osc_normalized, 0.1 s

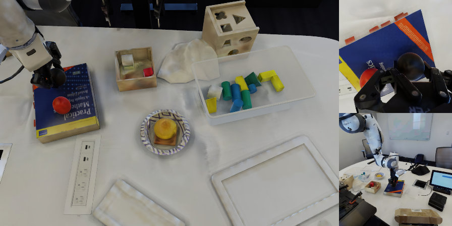R 524 -219 92, -10 2 -99, -99 14 10, 56. Camera 986 145 749, -46 -1 -89, -1 100 -1

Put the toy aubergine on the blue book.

[0.001, 0.000, -0.020, 0.000, 0.000, 0.000, 0.63]
